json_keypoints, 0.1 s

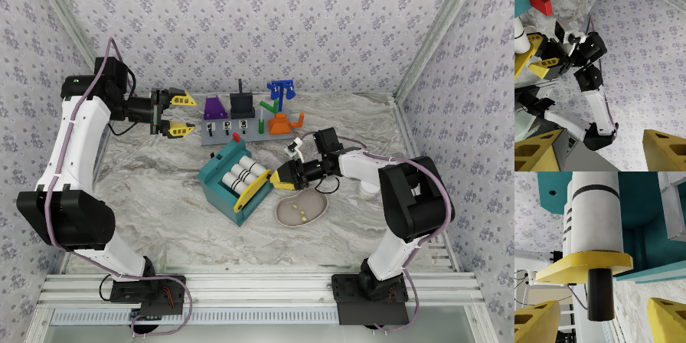R 272 -53 135, -17 95 -27, 25 -23 -94, 57. L 336 156 353, 13 -94 -31, 56 -19 81, 49. Camera -112 -3 855, 50 1 -86, 0 -100 -1
{"right": {"points": [292.6, -166.7, 167.6, 262.7, -44.4, 171.0, 281.9, -61.8, 98.6]}, "left": {"points": [319.7, 269.3, 390.4, 355.0, 149.9, 380.9, 316.4, 162.9, 325.1]}}

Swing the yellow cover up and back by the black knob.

{"right": {"points": [294.9, -160.8, 172.0, 267.2, -38.0, 171.2, 288.7, -56.9, 101.3]}, "left": {"points": [319.5, 269.1, 390.2, 355.0, 149.6, 381.0, 316.0, 162.8, 324.5]}}
